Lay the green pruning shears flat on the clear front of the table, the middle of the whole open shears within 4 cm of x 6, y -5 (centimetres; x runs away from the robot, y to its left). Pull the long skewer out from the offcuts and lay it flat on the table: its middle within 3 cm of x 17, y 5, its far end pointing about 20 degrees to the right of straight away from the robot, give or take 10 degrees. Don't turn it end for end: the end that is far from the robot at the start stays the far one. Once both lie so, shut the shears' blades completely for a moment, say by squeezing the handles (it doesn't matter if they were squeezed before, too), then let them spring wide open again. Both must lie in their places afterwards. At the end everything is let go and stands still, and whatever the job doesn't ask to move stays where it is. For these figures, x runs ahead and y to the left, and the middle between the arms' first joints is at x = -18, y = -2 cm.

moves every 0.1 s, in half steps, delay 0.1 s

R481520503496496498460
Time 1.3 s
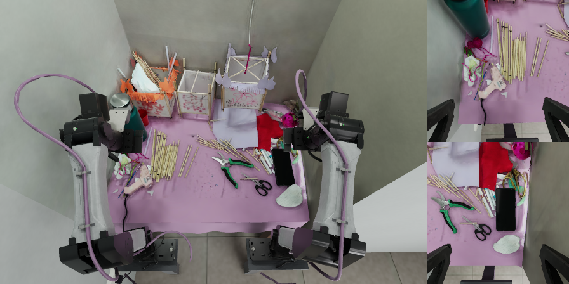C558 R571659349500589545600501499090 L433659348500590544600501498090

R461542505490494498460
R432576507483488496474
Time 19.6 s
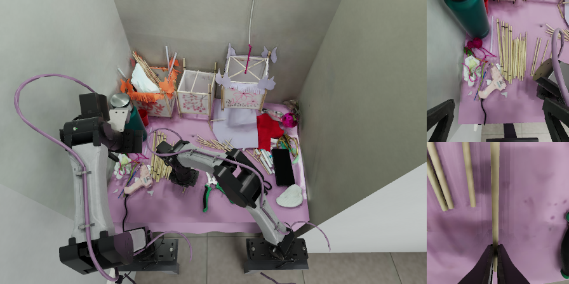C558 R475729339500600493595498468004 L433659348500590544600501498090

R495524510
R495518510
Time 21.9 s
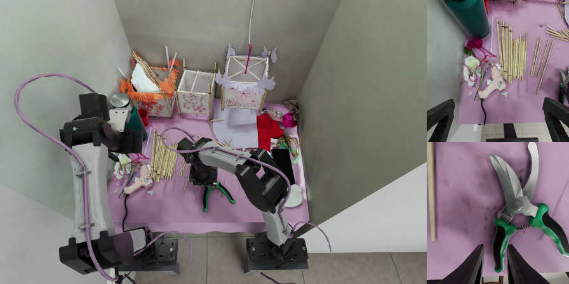C558 R497723337504600494600496500023 L433659348500590544600501498090

R526478514512450511500
R506478513511468509500
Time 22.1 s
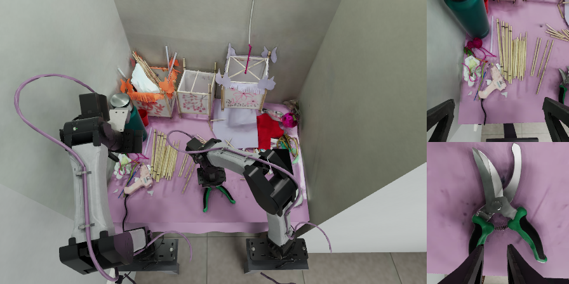C558 R502723337504600495599497515023 L433659348500590544600501498090

R494478511509480508500
R494476508508488506500
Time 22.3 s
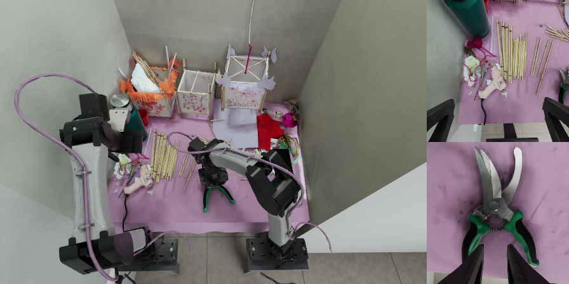C558 R503723337504600496598497522023 L433659348500590544600501498090

R495476507508492506500
R495476507507494507500
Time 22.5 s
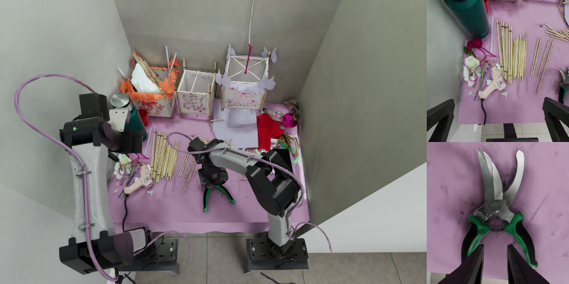C558 R503723338503600497597497524023 L433659348500590544600501498090

R496480504505496506500
R497488503
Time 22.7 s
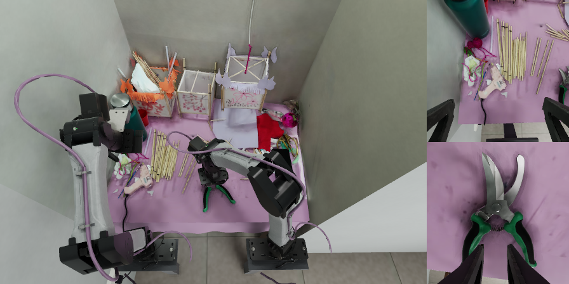C558 R503721338502600499597499526023 L433659348500590544600501498090

hold
hold
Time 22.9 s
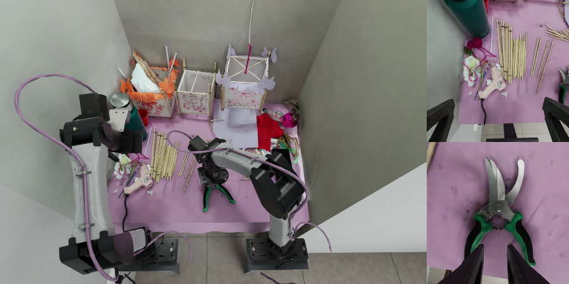C558 R502720339501600500596499526023 L433659348500590544600501498090

hold
R500508500500500500540
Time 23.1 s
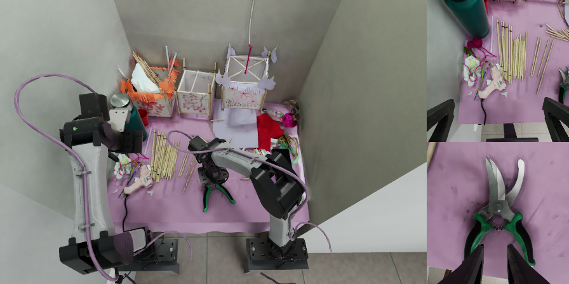C558 R502720339501600500596499526023 L433659348500590544600501498090

R500516500500498500540
R501532499500498500540
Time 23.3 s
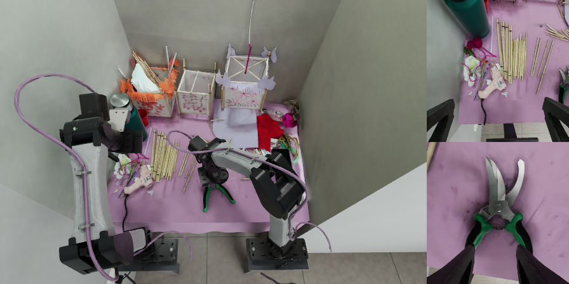C558 R502720338501600500596499527052 L433659348500590544600501498090

R503546500500500500527
R503554500500500500518
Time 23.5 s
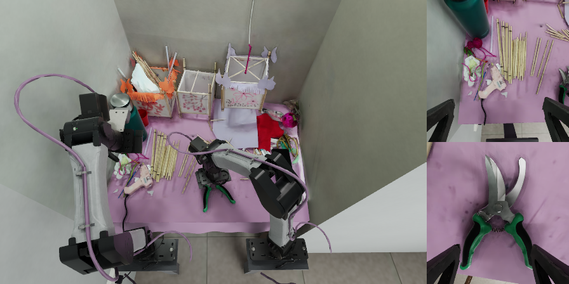C558 R503722338500600500596500527078 L433659348500590544600501498090

R501556501500500500505
R500554503
